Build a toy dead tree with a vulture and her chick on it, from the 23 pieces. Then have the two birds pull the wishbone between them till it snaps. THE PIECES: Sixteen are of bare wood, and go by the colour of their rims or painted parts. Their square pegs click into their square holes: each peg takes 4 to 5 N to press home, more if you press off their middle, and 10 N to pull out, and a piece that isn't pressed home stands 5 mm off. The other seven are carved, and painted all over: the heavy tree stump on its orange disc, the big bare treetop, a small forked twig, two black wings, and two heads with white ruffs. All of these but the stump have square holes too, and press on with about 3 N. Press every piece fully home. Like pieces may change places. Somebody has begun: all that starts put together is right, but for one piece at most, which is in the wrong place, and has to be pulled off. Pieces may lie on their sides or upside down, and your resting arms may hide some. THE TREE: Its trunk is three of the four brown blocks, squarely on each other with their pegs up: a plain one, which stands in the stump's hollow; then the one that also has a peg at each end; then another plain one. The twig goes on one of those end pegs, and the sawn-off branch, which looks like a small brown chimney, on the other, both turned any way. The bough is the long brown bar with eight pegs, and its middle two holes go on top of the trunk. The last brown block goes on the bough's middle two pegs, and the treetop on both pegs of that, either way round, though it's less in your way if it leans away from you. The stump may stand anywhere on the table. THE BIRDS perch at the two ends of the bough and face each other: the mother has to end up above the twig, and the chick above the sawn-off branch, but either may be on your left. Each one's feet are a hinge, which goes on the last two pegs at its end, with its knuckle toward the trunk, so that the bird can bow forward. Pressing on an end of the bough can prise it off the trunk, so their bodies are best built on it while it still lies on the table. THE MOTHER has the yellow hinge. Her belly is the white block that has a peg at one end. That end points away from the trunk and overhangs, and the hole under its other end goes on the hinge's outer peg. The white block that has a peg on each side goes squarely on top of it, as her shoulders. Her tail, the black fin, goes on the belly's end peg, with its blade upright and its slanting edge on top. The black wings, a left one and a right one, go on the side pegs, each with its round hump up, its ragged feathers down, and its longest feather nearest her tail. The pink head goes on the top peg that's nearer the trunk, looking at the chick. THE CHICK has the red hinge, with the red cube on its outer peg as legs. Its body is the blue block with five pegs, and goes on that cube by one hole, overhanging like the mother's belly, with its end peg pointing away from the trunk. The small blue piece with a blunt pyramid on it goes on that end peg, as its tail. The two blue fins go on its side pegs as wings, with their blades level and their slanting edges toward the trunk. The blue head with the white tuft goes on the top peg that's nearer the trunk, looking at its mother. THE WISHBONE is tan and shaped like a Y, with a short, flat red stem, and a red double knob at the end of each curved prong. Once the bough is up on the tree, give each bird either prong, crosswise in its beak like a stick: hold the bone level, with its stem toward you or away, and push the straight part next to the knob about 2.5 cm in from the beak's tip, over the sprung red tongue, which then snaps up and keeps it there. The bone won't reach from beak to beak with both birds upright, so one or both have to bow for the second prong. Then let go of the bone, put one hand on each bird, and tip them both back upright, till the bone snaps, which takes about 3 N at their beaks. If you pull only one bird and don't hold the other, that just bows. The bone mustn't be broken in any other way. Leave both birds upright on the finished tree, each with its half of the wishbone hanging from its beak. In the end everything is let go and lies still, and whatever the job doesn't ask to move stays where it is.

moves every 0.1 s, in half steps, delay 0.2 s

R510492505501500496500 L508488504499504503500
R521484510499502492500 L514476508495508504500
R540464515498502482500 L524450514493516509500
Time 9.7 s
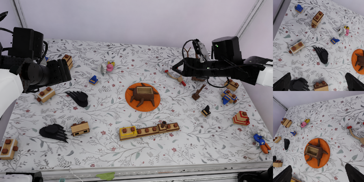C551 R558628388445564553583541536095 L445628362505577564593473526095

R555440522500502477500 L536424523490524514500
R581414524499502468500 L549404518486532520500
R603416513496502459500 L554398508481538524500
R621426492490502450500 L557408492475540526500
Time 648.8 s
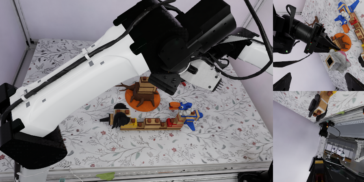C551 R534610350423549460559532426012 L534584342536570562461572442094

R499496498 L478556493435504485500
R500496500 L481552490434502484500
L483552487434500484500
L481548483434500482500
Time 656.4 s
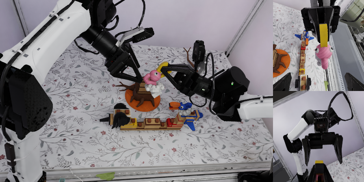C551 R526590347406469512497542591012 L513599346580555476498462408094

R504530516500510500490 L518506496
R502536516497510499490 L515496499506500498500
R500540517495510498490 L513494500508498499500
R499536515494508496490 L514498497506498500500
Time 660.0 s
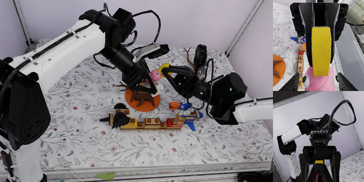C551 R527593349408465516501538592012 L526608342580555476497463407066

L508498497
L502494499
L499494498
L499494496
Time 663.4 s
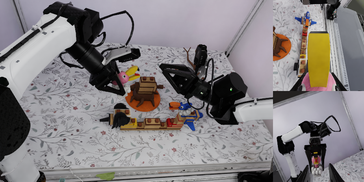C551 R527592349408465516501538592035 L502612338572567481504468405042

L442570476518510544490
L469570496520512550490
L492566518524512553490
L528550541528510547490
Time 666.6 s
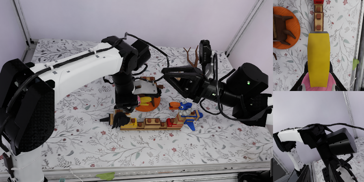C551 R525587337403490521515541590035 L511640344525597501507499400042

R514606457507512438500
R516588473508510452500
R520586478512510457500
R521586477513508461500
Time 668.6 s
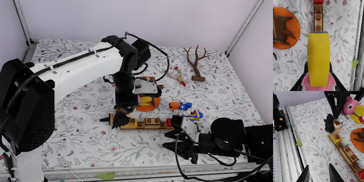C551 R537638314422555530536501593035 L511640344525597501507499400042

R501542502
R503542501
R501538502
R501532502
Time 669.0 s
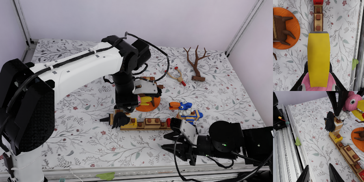C551 R537640314422555530536501593035 L511640344525597501507499400042

R501528502
R503526501
R503526501502502495500
R504528501504502494500
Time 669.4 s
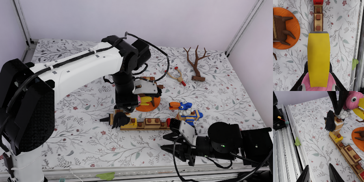C551 R537641314422554530536501593035 L511640344525597501507499400042

R504526501502502495500
R504518501
R501504502
R496496501
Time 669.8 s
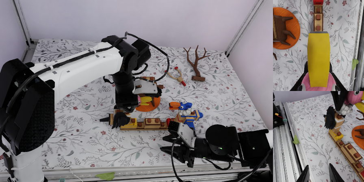C551 R537645314423556531537499593035 L511640344525597501507499400042

R498496501
hold
hold
hold
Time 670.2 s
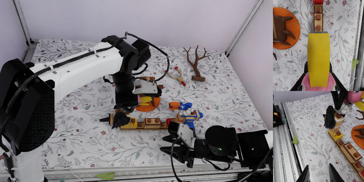C551 R537645315423555532537499593035 L511640344525597501507499400042

L500504500
L503508501
L503512501
L503516501
L503516501
L502516499
L499518498
L499518496
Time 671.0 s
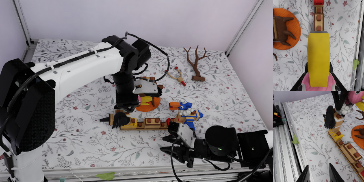C551 R537645315423555532537499593035 L511640345526597501506499400042

L499518496
L499518496
L498518494
L498516494
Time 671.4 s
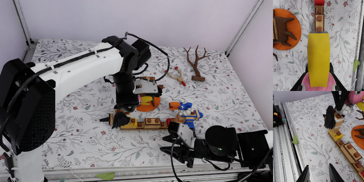C551 R537645315423555532537499593035 L512640345526597501506500400042

L499508498
L502502499
hold
L500502500
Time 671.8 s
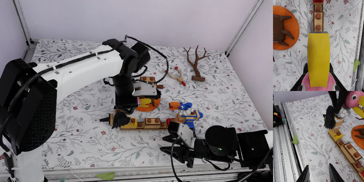C551 R537645315423555532537499593035 L511642344525597501506499400042

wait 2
L498502501
L498502501
L498504501
L500506500
L500506500
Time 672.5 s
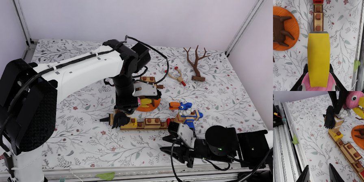C551 R537645315423555532537499593035 L511643344525597501506499400042

L498504501
hold
hold
hold
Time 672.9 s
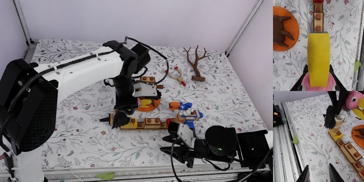C551 R537645315423556532537499593035 L512643344526597501506499400042

L495512498
L492524496497498503490
L486532492495498508490
L481536488491498512490
L474542482495496517490
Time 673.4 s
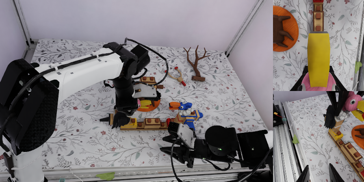C551 R537645315423556532537499593035 L512645344526597501506499400042

L470550475499492520490
L473548478494492525490
L479546482490494531490
L476546494479496529490
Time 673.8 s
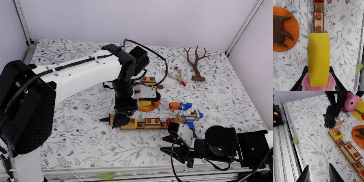C551 R537645315423556532537499593035 L512645344527596503507502400042

L475544496473500525490
L469544492472504517490
L466546489476508509490
L465546481482506502490
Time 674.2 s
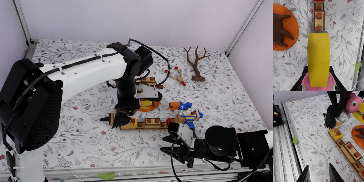C551 R537645315423556532537499593035 L512645345522597501507499400042

L466548476487506500490
L470550471496502506490
L471550468500498513490
L476550475493498522490
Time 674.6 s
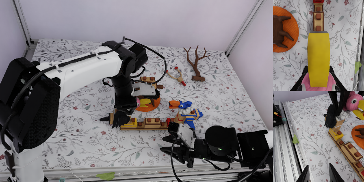C551 R537645315423556532537499593035 L511645345529596499506497400042

L477548483487498528490
L484534491487498524490
L490520497491498516490
L492510496497498510490
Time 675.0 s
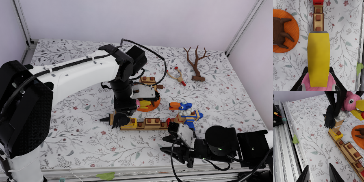C551 R537645315423556532537499593035 L511645344529596502505500400042

L498500501499498504490
hold
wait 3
L498500501499498503540
L497500503500500500540
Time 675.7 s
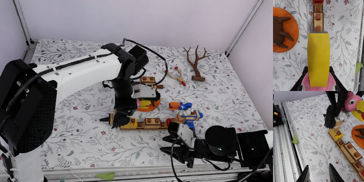C551 R537645315423556532537499593035 L512645344528596501505500400042

L497500503499500498535
L499494504503500497507
R500488513500502500500 L499492504
R501480525501504497500 L499492504
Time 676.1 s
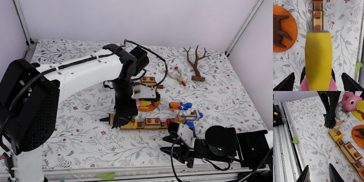C551 R537645315423556532537499593035 L511646344526596500506498400084

R505460547501510497500 L495480504
R508444563501512496500 L493466505
R510456550501510496500 L494466502
R521444558502510493500 L494444502502494499500
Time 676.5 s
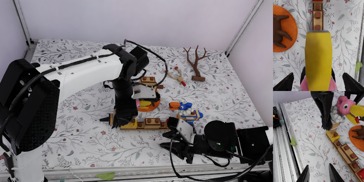C551 R537642319424556534540499592035 L511646344526597500506498400086

R535440566500512489500 L495428498503490501500
R545436577500514487500 L501424497504480505500
R551434575500514487500 L504436494503472509500
R554448559499512485500 L506454487500468513500
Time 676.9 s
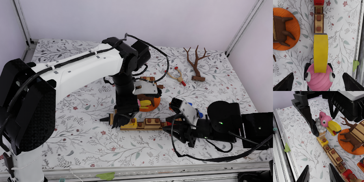C551 R538632329428557540547499588035 L512639345526596502508499400086

R560470553496510484500 L510466486499464515500
R567478554496512484500 L511476490499462515500
R569480556494514485500 L510480492501460515500
R573486554495514487500 L508480493503460514500
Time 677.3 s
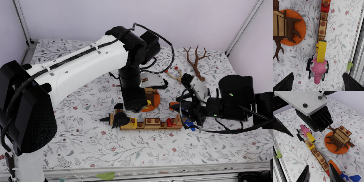C551 R545621341433558546556498583035 L514631344523597507521502402086

R573492554496514489500 L511478494507458512500
R577506553496514489500 L511476496508458510500
R576520551496514489500 L513480495510458509500
R573532548494512489500 L511482494510458509500
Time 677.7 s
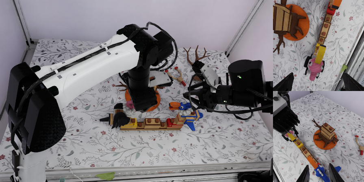C551 R556618351441562551564497577035 L518627343516598512537506407086

R572544544494512489500 L511484494512460509500
R576560538491512488500 L512486493513458506500
R576572534491512488500 L515488494515456505500
R565564525492510490500 L513490495514460503500
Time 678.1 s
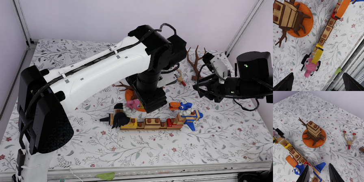C551 R567619361448564556571497570035 L521625341510598518552510415086

R556554520495508493500 L518492496518456502500
R547542519497506497500 L519494493520450501500
R532532512 L524498491525446497500
R517522506 L527502488526444497500
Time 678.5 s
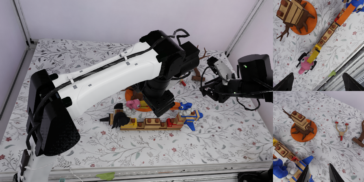C551 R577627366455569557577497564035 L525624339505597525566515426086

R504516499 L526510488530444493500
R501514497 L524516491531444491500
R501516497 L525522493534444488500
R503516497 L526532490535446485500
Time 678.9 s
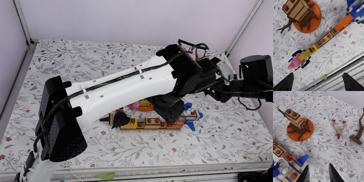C551 R580629367456569558578497563035 L530625335500594535580521444086

R503514497 L528542490536446482500
R502508499 L530546489539448479500
L529548492540450475500
L528550494541452472500
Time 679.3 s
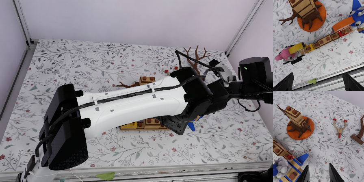C551 R580631367456570557577497564035 L534630330495589545591522466086

L528554500541454468500
L528558507543456465500
L522566526539462467500
L517572545536468470500
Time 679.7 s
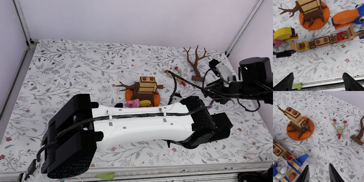C551 R580630367456569557577497564035 L537639326493582556598516488086

L514564555531474474500
L510552562525482480500
L507540566520488484500
L502530563516492490500
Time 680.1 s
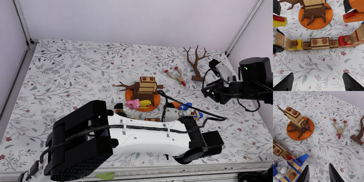C551 R580630367456569557577497564035 L539651328494576564600507502086

L499526556515496494500
L499522545513500500500
L497520537511502502500
L493516532510502505500
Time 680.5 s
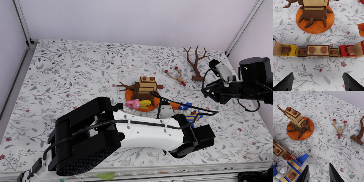C551 R580630367456569557577497564035 L539656335496574567600499507086

L490514531510500505500
L488516530508500505500
L488516530509500507500
L485516529509500507500
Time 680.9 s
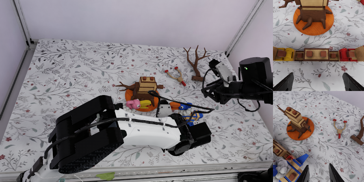C551 R580630367456569557577497564035 L540658338497574567600498507086

L487514524509500507500
L488510519509500507500
L489504517508500505500
L488502515508500505500
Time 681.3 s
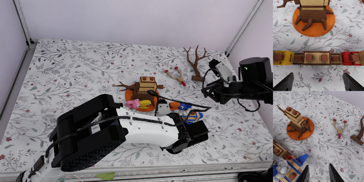C551 R580630367456569557577497564035 L539660340497574568600498507086

L488502515509500507500
L487500516509500507500
L488500515507500506500
L491500510506500504500
